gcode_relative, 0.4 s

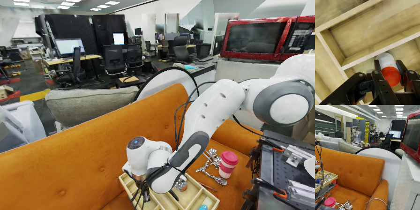R 581 392 211, -8 4 -100, -80 60 9, 29. Camera 324 594 907, 55 -68 -50, -79 -61 -3

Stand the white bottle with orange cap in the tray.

G91 G1 X0.0 Y0.1 Z-1.0 A-0.1 B0.1 C-0.2 S47.8
